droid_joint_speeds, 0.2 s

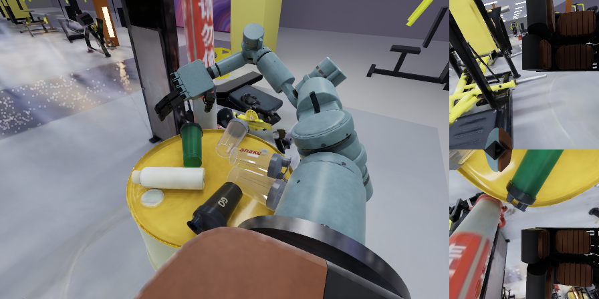R joints -31 12 67 -63 -47 -86 80, 477 -621 184, 32 -49 -81, -84 -54 0, 144, tips -79 -43 124, -125 -204 91, -100 -216 87, -14 -82 62, 5 -92 52. L joints -81 -74 -125 78 -78 -108 -1, 362 367 -179, 83 32 -46, 31 -95 -9, 147, tips -81 47 121, -118 210 87, -92 222 82, -12 82 61, 8 92 53. Torso joints 82. Base. Head -61 38. Camera 25 -52 532, 38 -70 -61, -88 -47 0

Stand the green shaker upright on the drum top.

[-0.50, -0.16, -0.10, -0.16, 0.43, 0.37, -0.41, 0.00, 0.000, 0.000, 0.000, 0.000, 0.000, 0.000, 0.000, 0.000, 0.000, 0.000, 0.000, 0.000, 0.000, 0.000, 0.000, 0.00, 0.00, 0.00, 0.00, 0.00, 0.00, 0.00, 0.00, 0.000, 0.000, 0.000, 0.000, 0.000, 0.000, 0.000, 0.000, 0.000, 0.000, 0.000, 0.000, 0.000, 0.000, 0.000, 0.000, 0.000, 0.000, 0.00, 0.00, 0.00]
